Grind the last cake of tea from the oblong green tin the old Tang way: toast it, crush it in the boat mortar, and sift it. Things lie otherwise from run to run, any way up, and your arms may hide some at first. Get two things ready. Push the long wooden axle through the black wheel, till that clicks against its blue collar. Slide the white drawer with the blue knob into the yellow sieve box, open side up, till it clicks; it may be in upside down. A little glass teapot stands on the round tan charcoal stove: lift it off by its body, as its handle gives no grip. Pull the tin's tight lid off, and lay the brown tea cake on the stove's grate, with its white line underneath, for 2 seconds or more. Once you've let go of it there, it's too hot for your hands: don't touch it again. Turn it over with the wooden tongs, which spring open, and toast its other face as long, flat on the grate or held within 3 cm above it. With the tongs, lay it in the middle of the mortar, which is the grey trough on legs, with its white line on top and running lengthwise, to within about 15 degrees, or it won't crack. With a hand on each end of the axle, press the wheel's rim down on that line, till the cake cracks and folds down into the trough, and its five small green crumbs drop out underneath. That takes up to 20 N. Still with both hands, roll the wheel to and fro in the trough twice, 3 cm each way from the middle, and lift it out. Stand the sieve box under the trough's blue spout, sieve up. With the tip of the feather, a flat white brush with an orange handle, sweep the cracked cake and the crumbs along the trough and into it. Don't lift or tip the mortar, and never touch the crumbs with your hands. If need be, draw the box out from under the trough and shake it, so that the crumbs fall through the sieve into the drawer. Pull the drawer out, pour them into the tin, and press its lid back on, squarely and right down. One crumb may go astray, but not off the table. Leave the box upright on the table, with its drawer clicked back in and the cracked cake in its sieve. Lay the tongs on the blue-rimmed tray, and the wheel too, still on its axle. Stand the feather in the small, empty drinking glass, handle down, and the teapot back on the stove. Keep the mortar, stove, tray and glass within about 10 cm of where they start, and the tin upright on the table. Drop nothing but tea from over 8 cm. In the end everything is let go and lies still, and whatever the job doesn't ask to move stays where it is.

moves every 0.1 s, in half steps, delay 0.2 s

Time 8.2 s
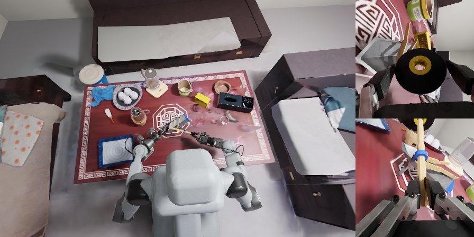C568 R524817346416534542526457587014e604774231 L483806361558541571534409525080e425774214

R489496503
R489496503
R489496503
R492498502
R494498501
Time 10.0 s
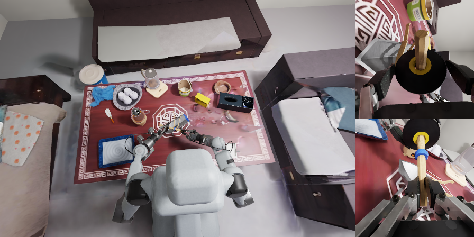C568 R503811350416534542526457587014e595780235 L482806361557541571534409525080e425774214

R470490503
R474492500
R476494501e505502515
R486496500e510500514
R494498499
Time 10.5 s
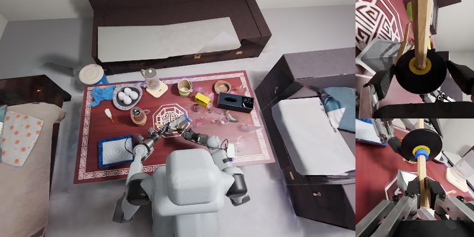C568 R495808351416534542526457587014e591782237 L482806361557541571534409525080e425774214

R497498498 L504502498
R497498498 L504502498
R497498498 L504502498
R497498498 L504502498
R497498498 L504502498
R497498498 L504502498
R502500497 L504502498
R508502495 L504502498
R505502496 L504502498500500500517e454480509
R502502497 L501502498500500500517e441476511
L499502497501502503515
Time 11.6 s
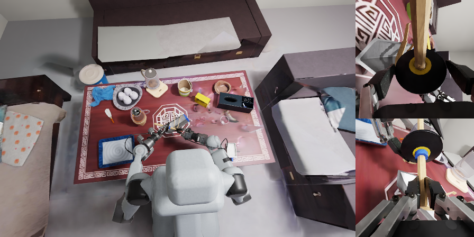C568 R495808351416534542526457587014e593781238 L483806361557541571533409525080e424774214

L495500504502500501506
Re510498504 L483494497e465478499
Re510498506 L473490486e453466492
L456482461
L446470447
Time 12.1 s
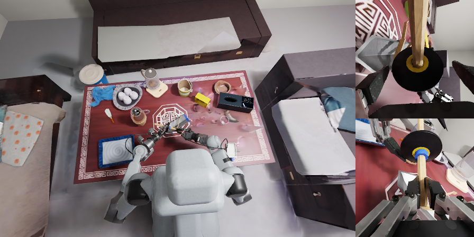C568 R495808351416534542526457587014e594781239 L483805359559540571533409524096e414768214

R494504494500494496490 L422478451512502519500
R485510486504488490490 L409486460524508534500e439406455
R461522464512476481490 L398498467532510543500e438402464
R442534445518466476490 L392504473536512551500
R427540431521456471490 L403510477531510545500
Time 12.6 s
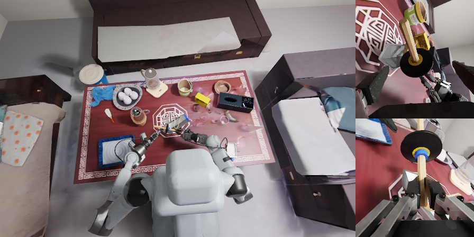C568 R493810348415538537518454587014e596781241 L467799349556539573547412511096e403752204

R425544427523452467490 L413510481526508538500
R422544425524452465490 L436506489519504526500
R420544424524452465490 L455508493510502518500
R417540425523452467490 L475504499506500509500
R421540427522452469490 L485502502
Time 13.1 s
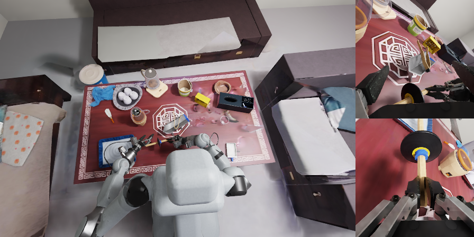C568 R477823331419558514470441575014e595782254 L449799344551537578571431487096e397738198

R445536449515466479490 L489502503
R466534472508482486490 L491500504
R489538491504494493490 L491500504
R495532497 L491500504
R502530501e510496511 L491500504
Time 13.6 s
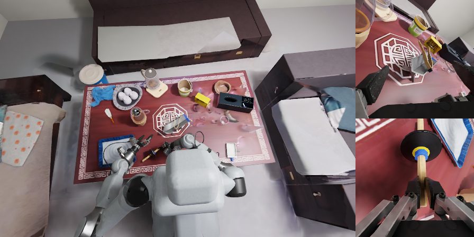C568 R464832319430572501440441553014e587785266 L448799344550537578572432485096e397737198

R504528498e510496514 L491500504
R502516501 L493502503
R501504503 L496502502
hold
hold
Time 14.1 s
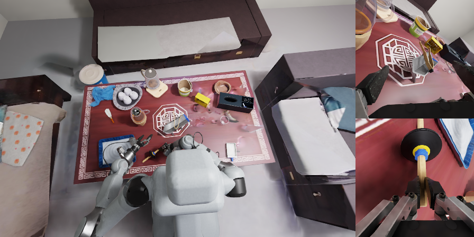C568 R464838318430572500439441553014e588784267 L447799344550537578573433486096e397737197

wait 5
R502502501500500500528 L486500496505502508500
R502500501500500500528 L472500492510504514500
R502500501500500500524 L441500482522510528500
R502500501500500500508 L414502475533512542500
R512488500 L393508471536512551500
R524476499e528490508 L390508469538514552500
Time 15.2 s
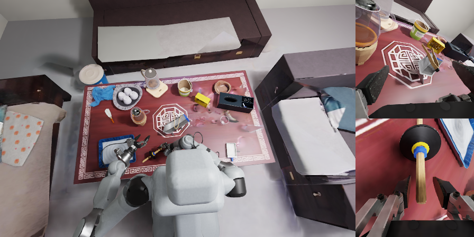C568 R464838319430572501439441553039e589784268 L439797343549534581581448473096e397734196

R546456510498504499500e542484505 L398508471534512545500
R563444520496506500500 L407508475528508539500e515512491
R574440556492518502539 L435506483519504526500e514516492
R582450580487530499539 L456502491514502516500
R587454592485534498530 L482500498506502509500
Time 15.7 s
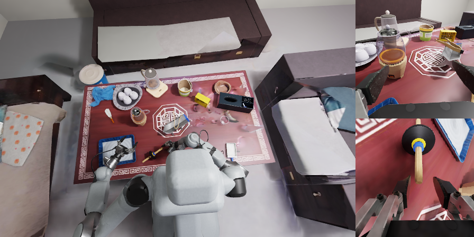C568 R474829322431572501441443557044e596781268 L417797337546527585589494454096e398732193

R585454593484534499511 L491500499
R587458599484534499500
R587462599484534499500
R590472598483536497500
R591480599483536497500
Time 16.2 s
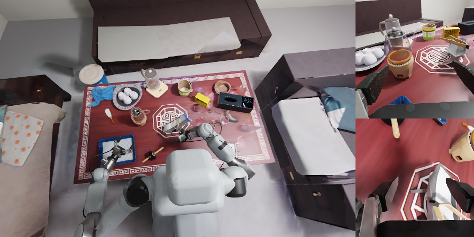C568 R495818343433574509461454580078e603777271 L413797336545526586588501453096e399733193

R591488599484534499500
R595496602484534499500e522476540
R596502603482536498500e524472545
R598502604483536497500
R593502600482534498500
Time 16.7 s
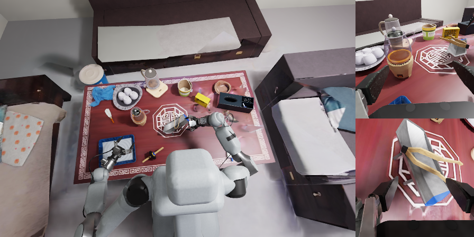C568 R517814367438577517487468594078e607773278 L413797336545526585588501453096e399733193

R594504599482534498500
R595506602482536498500e509466557
R591510599481536500500e509462562
R596516600480534497500
R595520597480534497500
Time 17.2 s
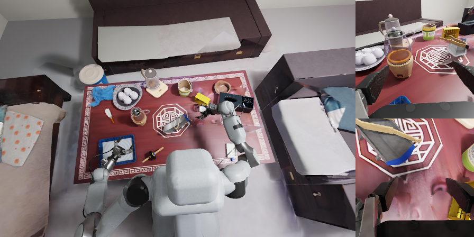C568 R539814391445581523516484597078e608767291 L413797336545526585588501453096e399733193

R592520595482534498500
R588522593481536500500
R574520577484530499500
R563516565487524499500e482454562
R543512544489516498500e490462546
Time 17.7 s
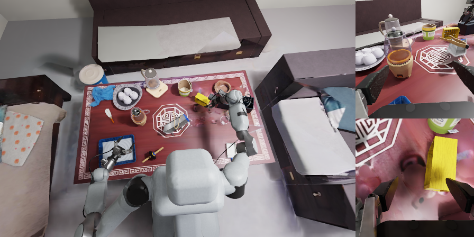C568 R561818415454585525544498590078e605759306 L413797336545526585588501453096e399733193

R530510528493510500500
R510506511497506501500
R503506502
hold
R499504497
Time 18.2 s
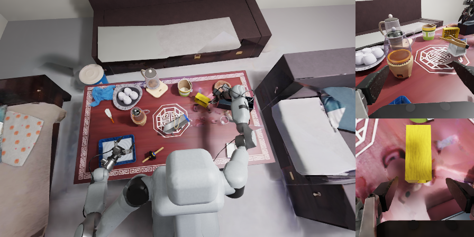C568 R569819424457587524553503585078e602752315 L413797336545526585588501453096e399733193

R499504497
R499504497
R499504497
R499504497
hold
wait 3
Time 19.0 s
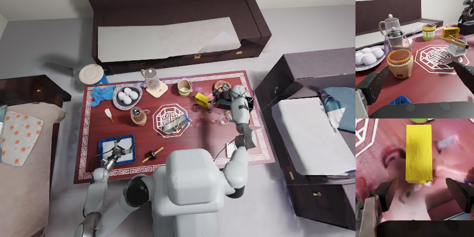C568 R568820423457587524553503585078e601753315 L413797336545526585588501453096e399733193

R491514504
R484528507
R474542507
R475546510
R476542511
R481538512
R486530510
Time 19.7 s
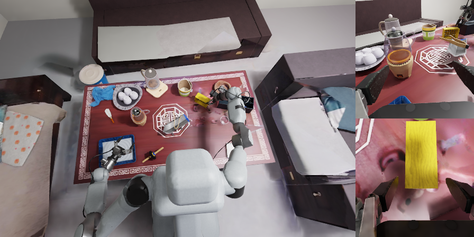C568 R564828425457587525553503585078e597754317 L413797336545526585588501453096e399733193

R487524509
R494512506
R498502503
hold
hold
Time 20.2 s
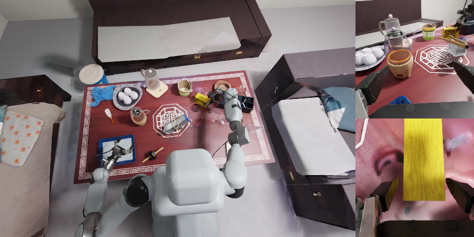C568 R561834427456587524554503584078e592753320 L413797336545526585588501453096e399733193

hold
hold
hold
R498500499500498500460 L514500504498500492505
R498500499500498500460 L526498507495500485505
R498500499498500499460 L561492519489500472500
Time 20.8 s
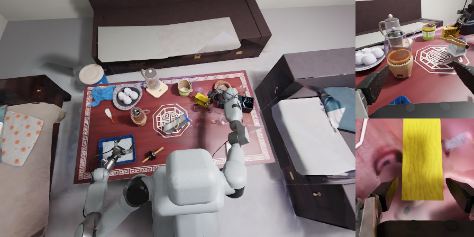C568 R561834427457587524553503584078e592753320 L413797336545526585588501453096e399733193

R498500499500500500460 L588486529487500461500
R500500500500500500460 L614480536484502450500
R500502500499500502460 L625482538483500444500
L627480539483500444500e520560522
L625480538481500443500
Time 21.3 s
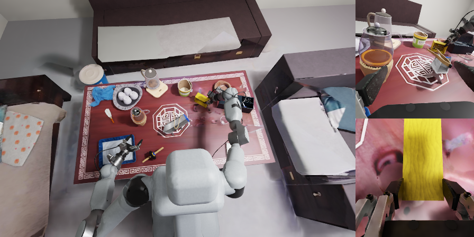C568 R561834427457587524553503585056e592752321 L431795342551520583583465457100e399737196

R499486497 L604480534486500454500
R499470497 L586484528490502463500
R487440490507496504490 L556490521492500476500
R474420481511492509490 L535492515495500485500
R449410457519484519490 L517496506498500492500
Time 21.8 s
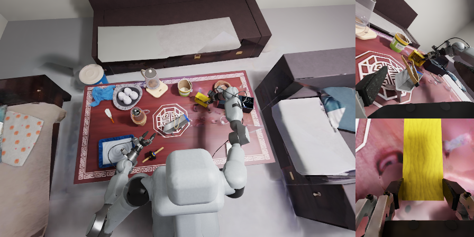C568 R561832427457587523553504585056e593752321 L455792349557510582563431464100e404750200

R427404440527478529490 L505500503e510510499
R422410425530474531490
R420412424529474530490
R417424422529476530490
R414438418530476531490
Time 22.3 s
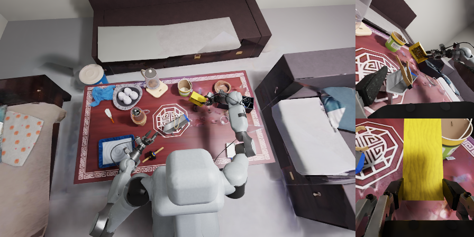C568 R547808414436570530539496592056e604763302 L460791350558507581557425466100e406753201

R409466408529476530490e504540422
R404482405529476530490e494538426
R402496401522480525490
R399500401515484521490
R399498401510492511490
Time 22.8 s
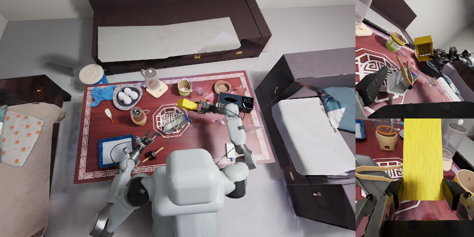C568 R525798393414543529522479595056e604773284 L460791350558507581557426466100e406753201

R397496400504496505490
R395494397
R395494399
R410494411
R422492421
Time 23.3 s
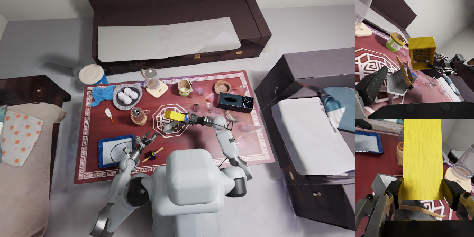C568 R501799370410535527519475595056e599780268 L460791350558507581557426466100e406753201

R448494447
R466494464
R485496486
R493496493
hold
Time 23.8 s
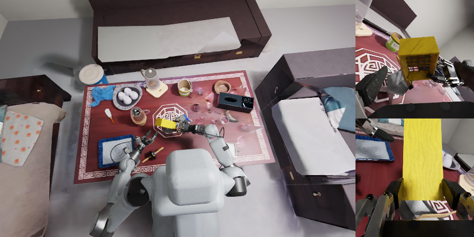C568 R487799357410535526518475595056e595782258 L460791350558507581557426466100e407753201

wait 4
L506500509
L514502518
L528504534
L536506544
L536502544
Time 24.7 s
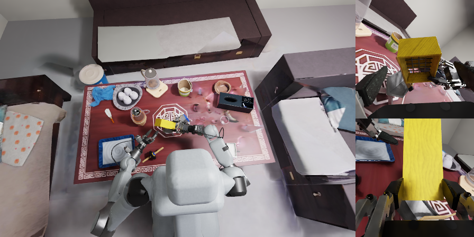C568 R486798356410535526518475595056e595782258 L461792353558508581558426466100e407755203

L531502538
L527502533
L523502531
L519502526
L515504521e517520515
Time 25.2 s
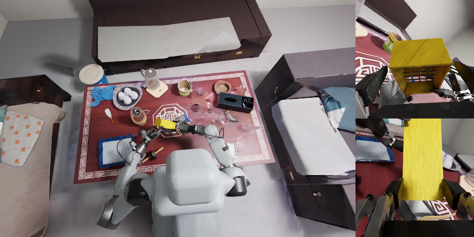C568 R486798356410535526518475595056e595782258 L469792362558507581558426466100e410763210

L510504511500498500460e513512506
L502502504500498500460
L500500500500500500460
L501500498500500500460
L501500498500500500460
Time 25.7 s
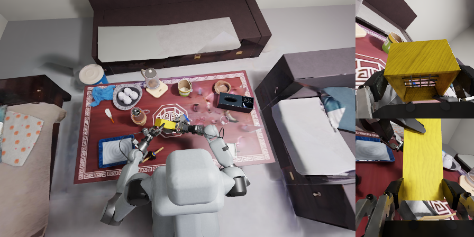C568 R486798356410535526518475595056e595782258 L471793366557507582558426466086e412766213

L501500498500500500460
hold
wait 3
R500500500500500500523
R502500501500500500523
R502500501498500499521
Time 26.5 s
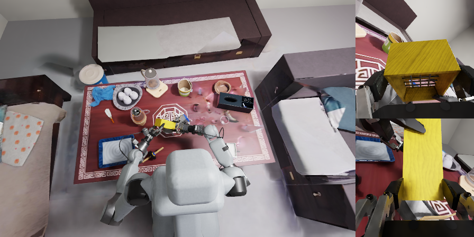C568 R486798356410535526518475595056e595782258 L471793366557507582558426466086e412766213

R503502499498502499508
R517496496
R529492492
R558488482
R581482473499502497500
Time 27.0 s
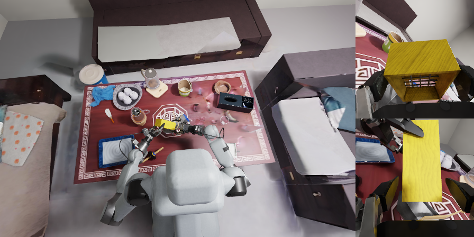C568 R487797356410534526519476595077e595782257 L471793366557507582558426466086e412766213

R603504460493518496460
R608526447489530495460
R612546433482536496468
R615546433482538496486
R615548433482538496500
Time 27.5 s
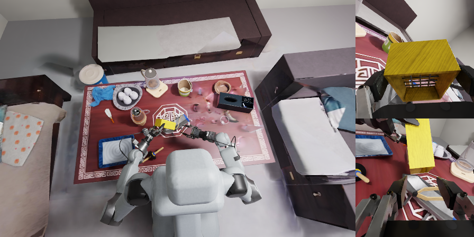C568 R509797347415537537532480593045e606774237 L471793366557507582558426466086e412766213

R616548431480540494500
R617548434480540494500
R616548431480540494500
R618548432482540496500
R618548432482540496500
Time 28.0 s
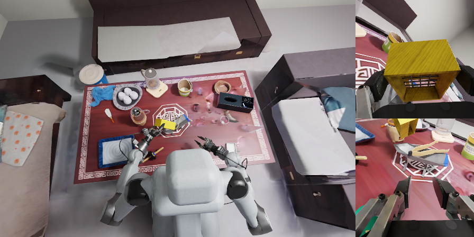C568 R537808332433547557562493578037e604756203 L471793366557507582558426466086e412766213

R620550433480540494500
R617548434480540494500
R618548432480540494500
R618550432480540494500e483434463
R621550431480540494500e498436473
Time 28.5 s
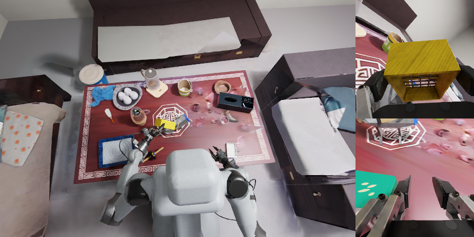C568 R564818317458559569585501552037e592739183 L471793366557507582558426466086e412766213

R617552427480538494500
R616550428482538496500
R613548432480538497500e500466488
R600540442483534497500e521466497
R579536448484526495500
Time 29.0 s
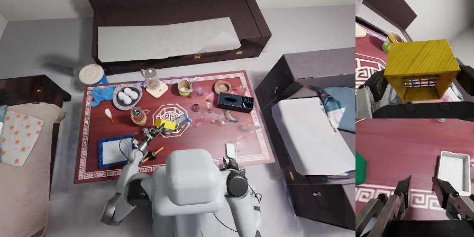C568 R593829302484571569598504518037e586728176 L471793366557507582558426466086e412766213

R551526464489516498500
R535516477494510499500e524482503
R519508488e527482505
R504506490
R500504496
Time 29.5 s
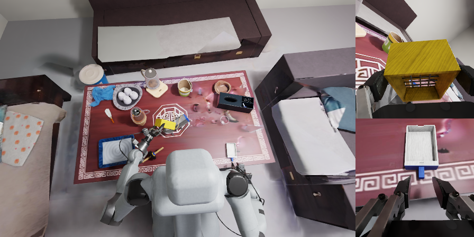C568 R608835294498577564600503500037e589724176 L471793366557507582558426466086e412766213

R502504497
R501504498
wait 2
R500516507
R501530517
R500540526
R501542529e535536527
R501540529e537532528
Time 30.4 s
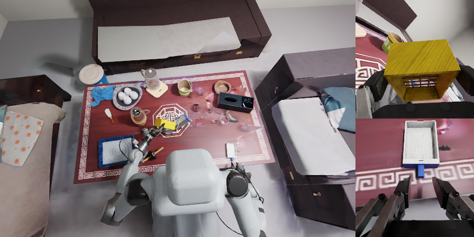C568 R608839296498577564600503500037e592726178 L471793366557507582558426466086e412766213

R499536528
R500530523
R500524519
R501514510
R501506503
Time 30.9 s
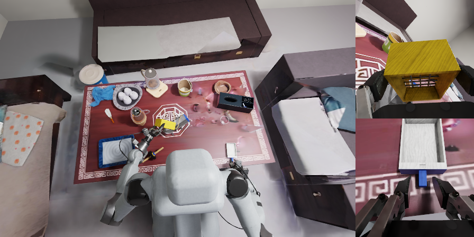C568 R608847302498577564600503500037e597734183 L471793366557507582558426466086e412766213

hold
hold
R503502499500500500464 L516494508492502502490
R503502499500500500464 L531486515483502501490
R502500501501500498474 L569466529468506501490
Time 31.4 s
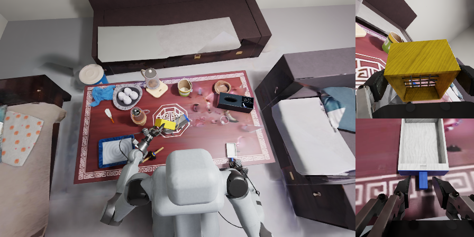C568 R608848303498577564600503500032e598736184 L471794366557509582558425468086e412767215

R499500502501500498488 L596460539453508504490
R499500502500500500488 L616448549453510504490
R499500502500500500489e511496505 L620454554453510504490e535558670
Re512496503 L623472556451510503490e537540702
L623484556449512506490
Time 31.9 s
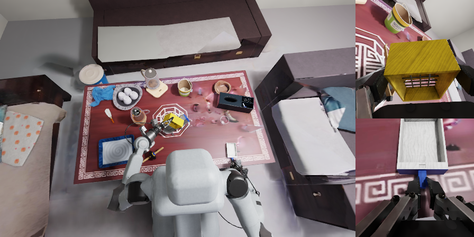C568 R608848303499577564600502499013e598735184 L490792373559541569560420497086e417775233

R498484499 L619488555452512505490
R498468499 L605490554455510505490e551468694
R485446517507492493490 L558496536475504503490e501460619
R471434531515486488490 L515502521495502504490
R437436560529476476490 L499510502
